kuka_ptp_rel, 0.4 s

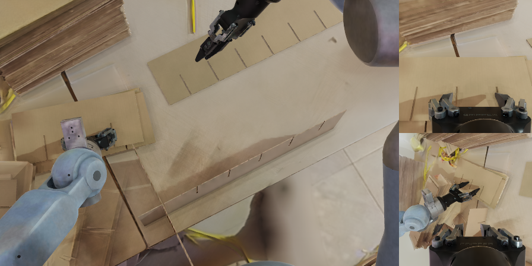R joints 67 74 -158 72 142 -41 -72, 530 -177 335, -7 71 -70, 17 -69 -71, 31. L joints -7 -55 69 -86 -106 21 -40, 597 89 57, 53 -15 -83, -28 -96 0, 78. Camera 122 49 1292, 27 -14 -95, -47 -88 0

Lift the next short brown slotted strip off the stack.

R: GRIP(32.5)
L: PTP_REL {A1 0.66, A2 -0.49, A3 0.02, A4 0.24, A5 0.40, A6 -1.07, A7 -0.58}
L: GRIP(77.7)
